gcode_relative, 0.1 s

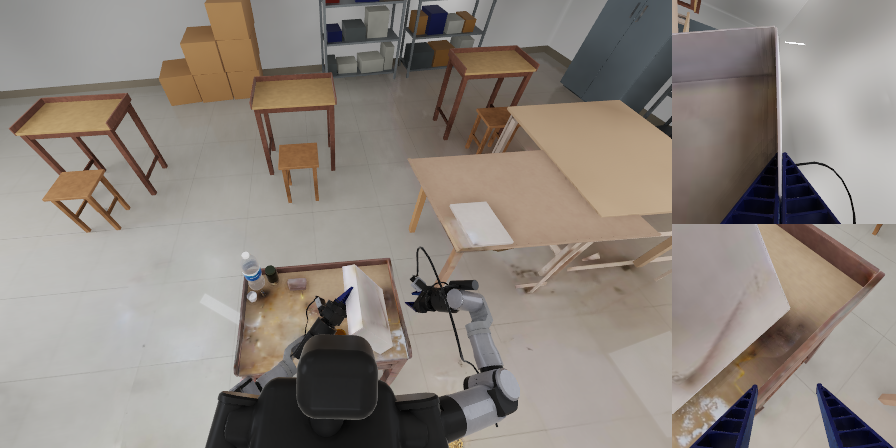R 467 -321 144, 41 52 -75, 79 -61 0, 51. L 454 -71 253, 75 -54 38, -6 52 85, 4. Camera -55 -30 1303, 62 2 -78, 1 -100 -1

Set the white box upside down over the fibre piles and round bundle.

T1 G91 G1 X0.0 Y0.0 Z0.0 A0.0 B0.0 C0.0 S51.9
T2 G91 G1 X0.2 Y0.2 Z-2.6 A0.0 B0.0 C0.0 S0.0
